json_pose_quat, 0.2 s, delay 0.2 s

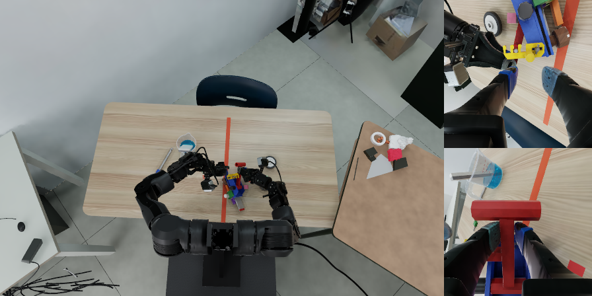R 313 -76 86, 53 75 -40, 25 -59 -77, 13. L 279 4 140, -3 -59 -80, 10 80 -59, 26. Camera -41 -6 1324, 35 1 -94, 2 -100 -1
{"right": {"position": [0.313, -0.076, 0.086], "rotation": [0.451, -0.837, 0.016, -0.309], "gripper": 0.013}, "left": {"position": [0.279, 0.004, 0.140], "rotation": [0.001, 0.052, 0.949, -0.312], "gripper": 0.026}}

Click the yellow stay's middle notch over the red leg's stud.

{"right": {"position": [0.314, -0.077, 0.087], "rotation": [0.451, -0.836, 0.018, -0.312], "gripper": 0.000}, "left": {"position": [0.281, 0.015, 0.154], "rotation": [0.004, 0.048, 0.948, -0.315]}}
